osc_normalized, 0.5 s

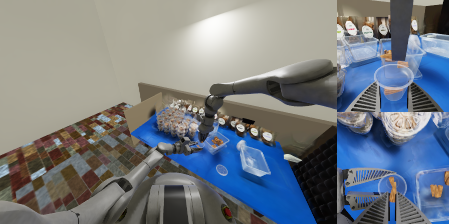R 524 -228 118, 0 0 -100, 34 -94 0, 11. L 529 -220 45, 34 -88 -34, -93 -36 0, 53. Base. Camera 34 26 694, 84 0 -54, 0 -100 0

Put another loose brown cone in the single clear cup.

[-0.002, 0.007, -0.092, -0.001, 0.001, -0.003, 0.83, 0.000, 0.000, 0.000, 0.000, 0.000, 0.000, 0.14, 0.000, 0.000, 0.000]
